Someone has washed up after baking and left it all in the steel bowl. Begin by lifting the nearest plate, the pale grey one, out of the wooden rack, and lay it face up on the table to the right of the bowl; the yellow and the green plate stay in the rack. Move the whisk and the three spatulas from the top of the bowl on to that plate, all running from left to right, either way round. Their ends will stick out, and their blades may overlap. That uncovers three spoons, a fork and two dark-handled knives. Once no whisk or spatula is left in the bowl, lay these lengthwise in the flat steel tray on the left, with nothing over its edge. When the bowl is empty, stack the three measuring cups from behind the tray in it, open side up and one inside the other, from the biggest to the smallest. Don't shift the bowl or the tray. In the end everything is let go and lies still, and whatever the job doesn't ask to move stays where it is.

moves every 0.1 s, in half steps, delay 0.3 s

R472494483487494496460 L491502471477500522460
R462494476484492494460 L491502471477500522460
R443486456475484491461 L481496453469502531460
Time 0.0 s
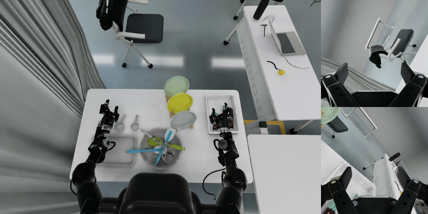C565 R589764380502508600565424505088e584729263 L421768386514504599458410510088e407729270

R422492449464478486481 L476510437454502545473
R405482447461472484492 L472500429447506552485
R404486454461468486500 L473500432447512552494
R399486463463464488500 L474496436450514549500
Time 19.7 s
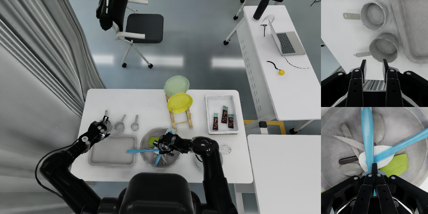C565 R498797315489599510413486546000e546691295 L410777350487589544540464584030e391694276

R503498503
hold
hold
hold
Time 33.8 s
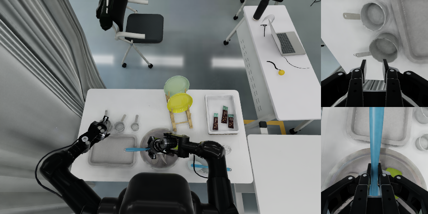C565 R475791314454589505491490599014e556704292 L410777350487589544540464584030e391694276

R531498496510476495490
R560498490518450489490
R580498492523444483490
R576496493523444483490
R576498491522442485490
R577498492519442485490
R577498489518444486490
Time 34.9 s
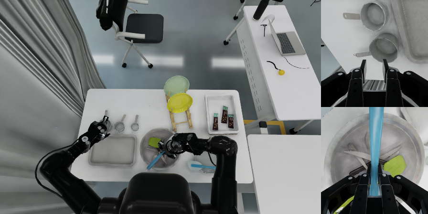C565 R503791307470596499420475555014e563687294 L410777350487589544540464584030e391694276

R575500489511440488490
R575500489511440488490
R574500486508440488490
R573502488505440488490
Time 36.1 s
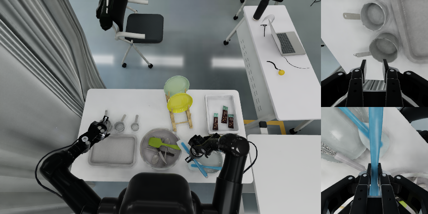C565 R548793300498600493426494433014e568673292 L410777350487589544540464584030e391694276

R574508484491440492490
R574512486492440490490
R573516485492440490490
R545538486493462493490
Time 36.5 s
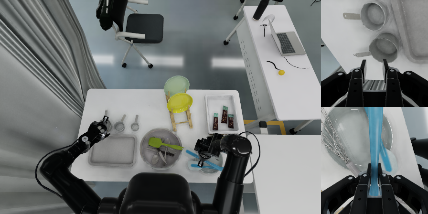C565 R565794297509599491467494406014e569673292 L410777350487589544540464584030e391694276

R524560489494482497490
R507556493497492500490
R505544491
R500522494499498499514
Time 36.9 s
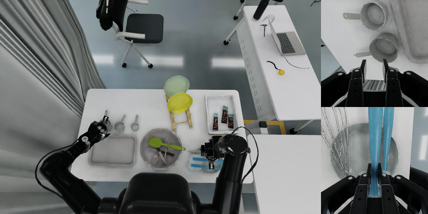C565 R575799297516598491494492400014e567676293 L410777350487589544540464584030e391694276

R498508496499500499509
R499502499500500500507
hold
hold
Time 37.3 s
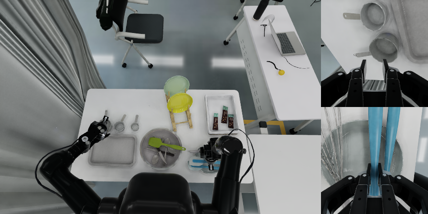C565 R576806296517598491496491400023e567683294 L410777350487589544540464584030e391694276

R498502496
hold
hold
hold
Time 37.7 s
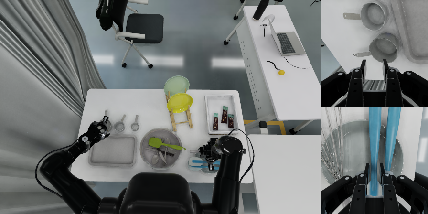C565 R576806296517598491496492400023e566682294 L410777350487589544540464584030e391694276

hold
R493462502
R486424506
R448426534504506504534
R410448548509512508534
R388470552510514509524
R386480551508514510506
R384488554508512510500
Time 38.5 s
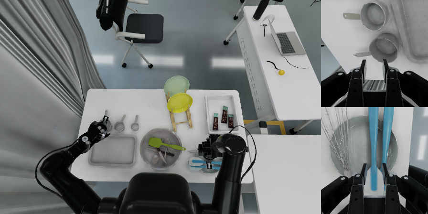C565 R568795298514599491493492401042e565674293 L410777350487589544540464584030e391694276

R384490557508512510500
R382494553506512508500e469530507
R382498550506514508500e471542506
R382504547506516511500
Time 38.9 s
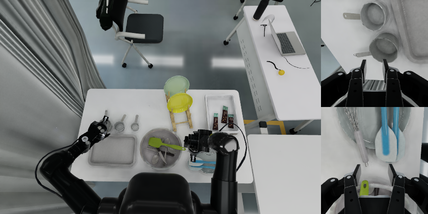C565 R545791308506600495482496402056e557673294 L410777350487589544540464584030e391694276

R382506547505514510500
R429504525503506506500
R473502506e494516500
Re510508501
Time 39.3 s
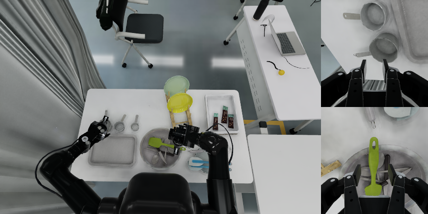C565 R521791319500600500472500404056e550679295 L410777350487589544540464584030e391694276

hold
R503500503
hold
hold
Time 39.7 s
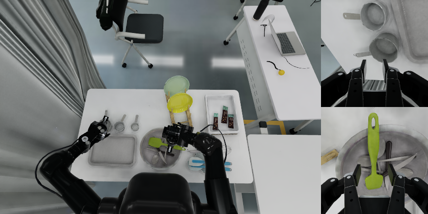C565 R515791321498600500471500404056e546684295 L410777350487589544540464584030e391694276

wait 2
R503528500
R501558499
R498560493
R494546492
R496536496e505546494
R496534496e510548492
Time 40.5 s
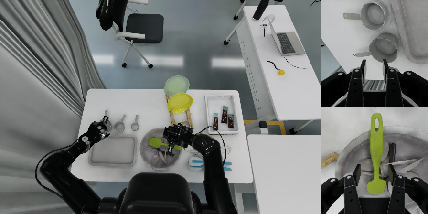C565 R516798322498600501470501404056e546688295 L410777350487589544540464584030e391694276

R495522493496502502460
R498508496497502500460
R496502496499500501460
R496500496500500500474
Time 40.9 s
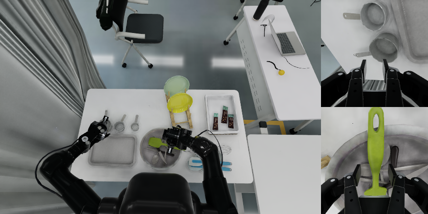C565 R515805322498600501471500404051e546696294 L410777350487589544540464584030e391694276

R497500497500500500479
R496500499499500501479
R496500499499500501479
R499478501
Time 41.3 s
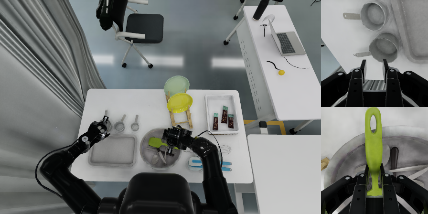C565 R516805321499600500470500405022e546698294 L410777350487589544540464584030e391694276

R500458500
R502426504
R503408506
R502436510
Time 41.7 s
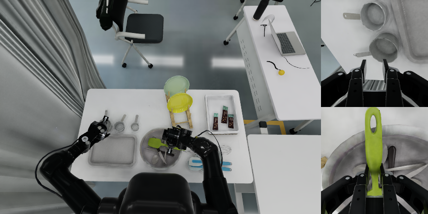C565 R515803320498600499470499404022e546695294 L410777350487589544540464584030e391694276

R502476510
R501496501
hold
hold
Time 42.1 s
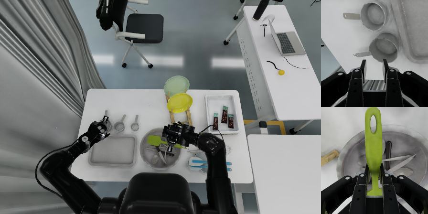C565 R515790321498600500470499404022e550686296 L410777350487589544540464584030e391694276

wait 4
R546498488502494504490
R594498474502488510490
R626498471501488511490
R625496473501488511490
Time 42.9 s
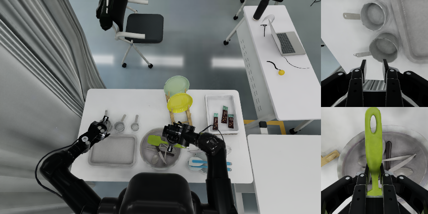C565 R516790320497600500471499404022e552684295 L410777350487589544540464584030e391694276

R622498470500488508490
R620500469500490508490
R620504469501490511490
R622506467501488511490
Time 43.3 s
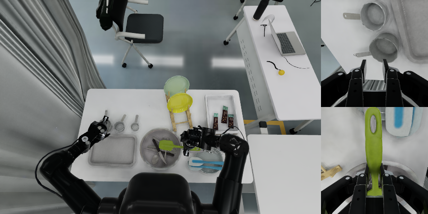C565 R538790315489599500482498402022e572678292 L410777350487589544540464584030e391694276

R621512464502490510490
R620514466502490510490
R620520466502490510490
R619526467502490510490
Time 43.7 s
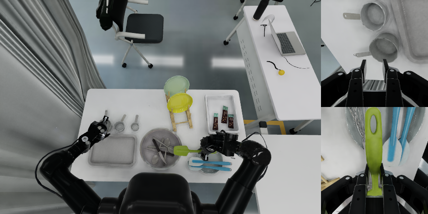C565 R561791309481598500493498400022e587675283 L410777350487589544540464584030e391694276

R577546475500496506490
R539564487e487550518
R505558491e475546528
R501544493
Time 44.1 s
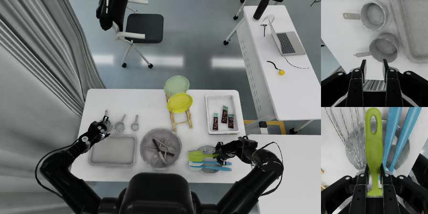C565 R582795303474596500501500400022e596678276 L410777350487589544540464584030e391694276

R498524496499498499514
R500510494499498499509
R499502499500498500507
hold
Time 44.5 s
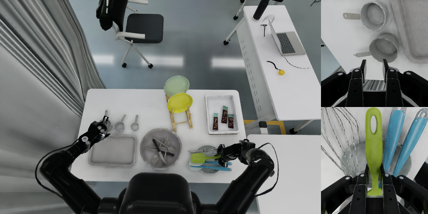C565 R585804302474596500501500400022e594686279 L410777350487589544540464584030e391694276

hold
hold
hold
hold
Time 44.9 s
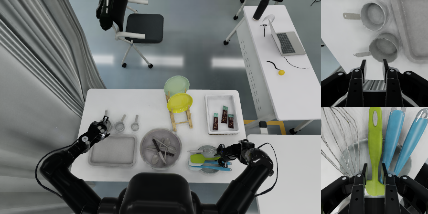C565 R585805302474596500502500400030e594685279 L410777350487589544540464584030e391694276

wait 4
R503472500
R507442498
R507418507501502493530
R503410511502502483530
R490408518503500467520e468398503
R483410519503500455505e440400516
R480442517503496473500
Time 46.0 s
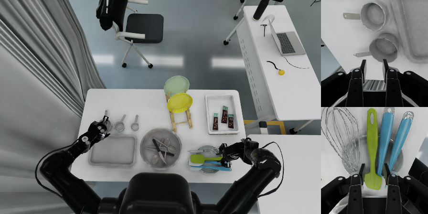C565 R587794301478598498502498400047e595676277 L410777350487589544540464584030e391694276

R485476511503496494500
hold
hold
hold
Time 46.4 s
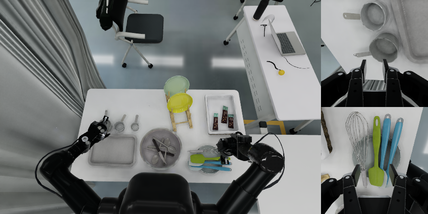C565 R585780304499600500501500400059e588661278 L410777350487589544540464584030e391694276

L546506485493512502500
L591512471485522502500
L620508471483528501500
L619502478486528501500
L619508476486528501500
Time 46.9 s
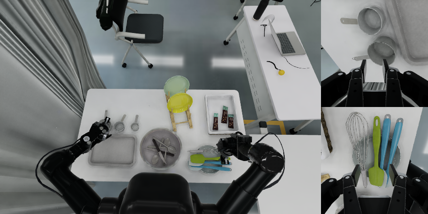C565 R585780304500600500501500400059e588661278 L418780346489591539545470584030e394692279

L618512474485528502500
L618514471486528501500
L619514473487530499500
L573510482492518500500
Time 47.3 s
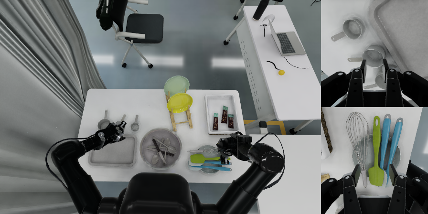C565 R585780304500600500501500400059e588661278 L438782340494595531558478578030e404688288

L525504496497506500500
hold
hold
hold
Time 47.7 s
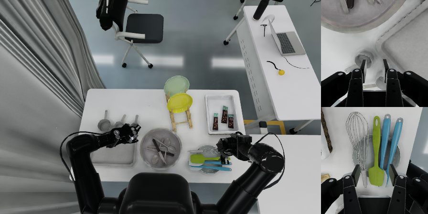C565 R585780304500600500501500400059e588661278 L455784336498597524569484570030e416687295

hold
L546506485493512499500
L593510471487524499500
L623516466486530498500
L622522467487530496500
L610540468487528496500
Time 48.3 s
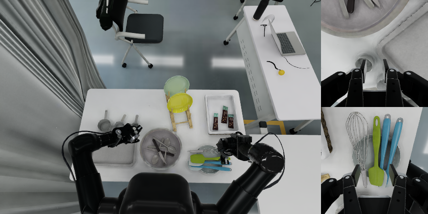C565 R585780304500600500501500400059e588661278 L460785334500598520572486568030e420687296

L600554469487526496500e596530504
L561572477491516498500e578538498
L529578491499508499500
L507572495
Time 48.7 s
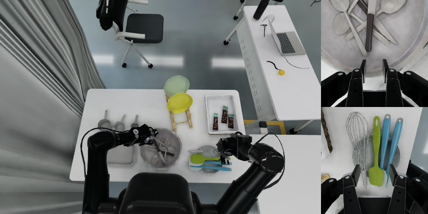C565 R585780304500600500501500400059e588661278 L483791328505599510584490554030e437690300

L504560493
L504546496
L504538496
L503526497e521514495
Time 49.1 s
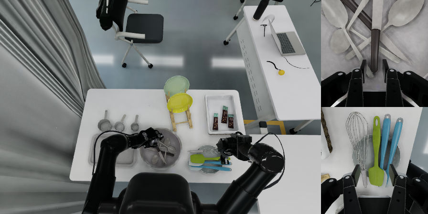C565 R585780304500600500501500400059e588661278 L488805327507599508586490549030e447698299

L503516497e518506495
L504504501
L504500501
hold
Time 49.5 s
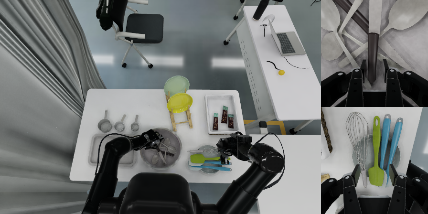C565 R585780304500600500501500400059e588661278 L488812326507600507586491550030e450703297

hold
L501504499
L500508500
L499506499
L499504499
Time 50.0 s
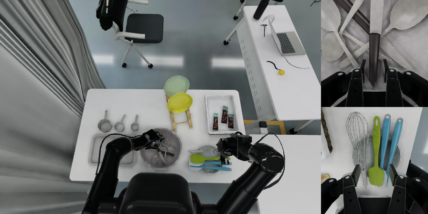C565 R585780304500600500501500400059e588661278 L489812327507599508586490549030e451703297

L499504499
L499504499
L499504499
L497504497
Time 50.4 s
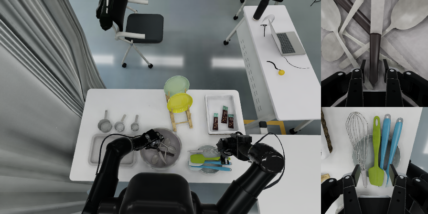C565 R585780304500600500501500400059e588661278 L489813327507599508586490549030e451704297

L498504496
L498504496
L497504497
L497504497
L498504496
L500502497
L497502497
L497504497499500501470
L498504496499500501470
L503502497500500500481
L501502496500500500484
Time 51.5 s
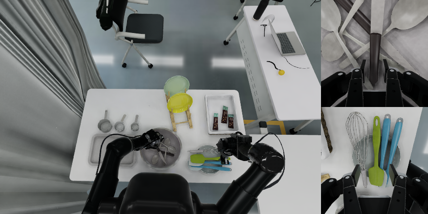C565 R585780304500600500501500400059e588661278 L489813327506600507586491549025e451704297

L501504496500500500484
L501504496500500500484
L501484496
L501466496
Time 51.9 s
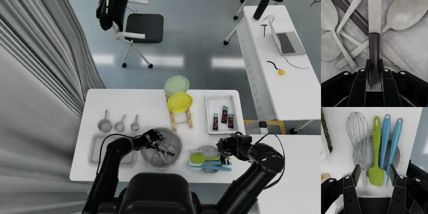C565 R585780304500600500501500400059e588661278 L489813327506600508586491549017e451704297

L501444501
L500434506
L500420506
L499412507
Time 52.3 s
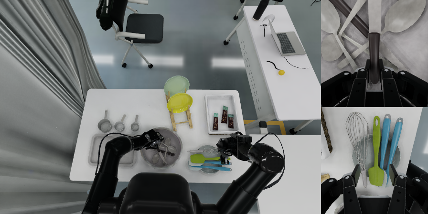C565 R585780304500600500501500400059e588661278 L489809326506600507587492549017e450700298

L500442508
L500478508e506474500
Le508488500
hold
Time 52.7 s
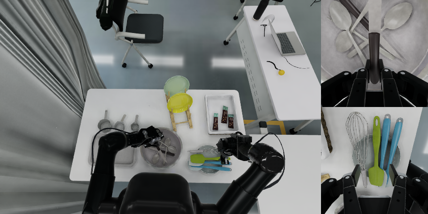C565 R585780304500600500501500400059e588661278 L489795326506600507587491549017e447690300

hold
hold
hold
hold
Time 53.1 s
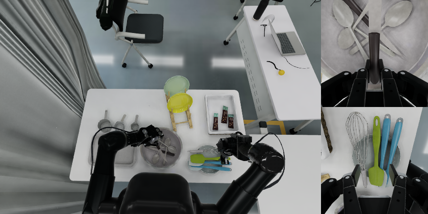C565 R585780304500600500501500400059e588661278 L489793326506600508586491550017e447687300

L450502490499484501490
L401504481499466504490
L371506478498458509490
L374506475497458506490e432476495
L374508475499458507490e433476491
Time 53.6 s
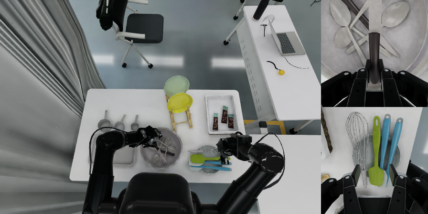C565 R585780304500600500501500400059e588661278 L483793325505600508583492556017e443686300

L374506481500458508490
L377510478500458506490
L373514474500458506490
L373516474502458507490
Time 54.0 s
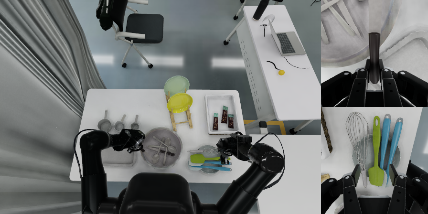C565 R585780304500600500501500400059e588661278 L459795320498600507563496577017e429682299

L373516474502456507490
L373518471502456507490
L373520471503458508490
L377526469503458508490
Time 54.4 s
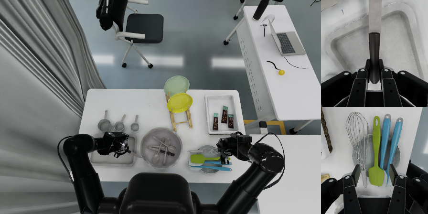C565 R585780304500600500501500400059e588661278 L434797316492599507539497592017e414682294

L378530471505460507490
L418548480503474506490
L458564487500486503490e506548505
L491558492
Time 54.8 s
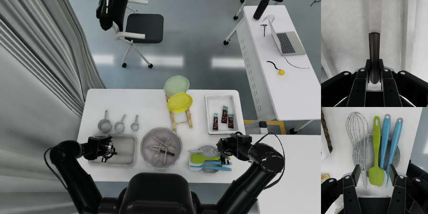C565 R585780304500600500501500400059e588661278 L411801311485599507511495599017e404684288

L495544493
L498524496499500501514
L500510497499500501509
L500502500500500500507
